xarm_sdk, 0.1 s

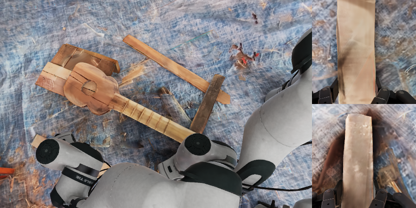R 332 207 18, 2 32 -95, 100 -8 0, 55. L 696 259 8, -1 0 -100, -5 -100 0, 61. Camera 397 238 1000, 11 -30 -95, -94 -34 0
right.set_servo_cartesian([332.2, 207.3, 17.6, -179.9, -18.5, 85.1])
right.set_gripper_position(525)
left.set_servo_cartesian([696.3, 258.9, 8.5, -179.9, 0.4, -3.0])
left.set_gripper_position(585)

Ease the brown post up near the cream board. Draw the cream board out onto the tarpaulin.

right.set_servo_cartesian([332.2, 207.3, 17.6, -179.8, -18.4, 85.2])
right.set_gripper_position(848)
left.set_servo_cartesian([696.3, 258.9, 8.5, -179.9, 0.3, -3.0])
left.set_gripper_position(845)
